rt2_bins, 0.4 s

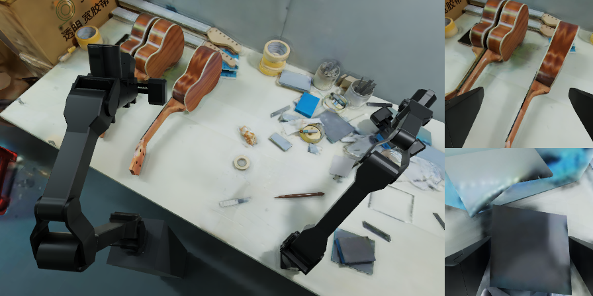R 443 -600 17, 23 -34 -91, -83 -56 0, 74. L 352 238 289, 77 2 -63, 2 -100 -1, 86. Camera -102 -23 828, 47 3 -88, 10 -99 2

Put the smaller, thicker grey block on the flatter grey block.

0 128 128 142 128 128 127 83 128 128 128 128 128 128 0
